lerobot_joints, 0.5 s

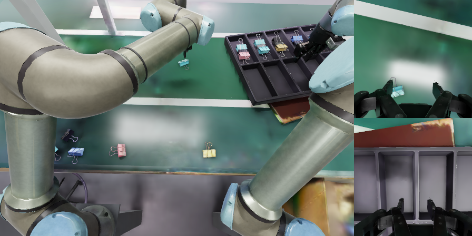R joints 61 -55 71 -107 -90 -40, 695 -541 145, 0 0 -100, -21 98 0, 49. L joints 59 -50 66 -107 -90 -40, 713 34 126, 0 0 -100, -17 99 0, 79. Camera 79 19 748, 44 0 -90, 2 -100 1
{"right_j1.pos": 60.6, "right_j2.pos": -55.2, "right_j3.pos": 71.1, "right_j4.pos": -107.0, "right_j5.pos": -90.4, "right_j6.pos": -40.3, "right_grip.pos": 56, "left_j1.pos": 58.7, "left_j2.pos": -50.1, "left_j3.pos": 65.8, "left_j4.pos": -106.5, "left_j5.pos": -90.2, "left_j6.pos": -40.2, "left_grip.pos": 90}

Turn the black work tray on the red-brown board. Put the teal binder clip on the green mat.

{"right_j1.pos": 58.2, "right_j2.pos": -35.2, "right_j3.pos": 39.1, "right_j4.pos": -94.5, "right_j5.pos": -90.6, "right_j6.pos": -43.9, "right_grip.pos": 49, "left_j1.pos": 59.2, "left_j2.pos": -32.5, "left_j3.pos": 38.4, "left_j4.pos": -96.7, "left_j5.pos": -90.4, "left_j6.pos": -59.1, "left_grip.pos": 91}
